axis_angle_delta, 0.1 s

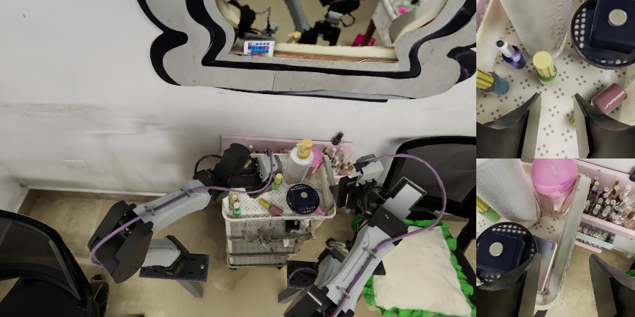R 222 -256 299, 84 34 -42, 37 -93 -1, 51. L 239 -47 251, 32 -83 -46, -94 -35 -4, 34. Camera -158 41 1016, 53 1 -85, 6 -100 2

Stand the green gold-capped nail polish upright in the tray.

right position: 0.0 0.3 0.9; rotation: 0.31 -0.51 0.81 1.9; gripper: 5.2
left position: -1.9 0.1 -0.8; rotation: 0.14 0.21 -0.97 18.1; gripper: 3.3
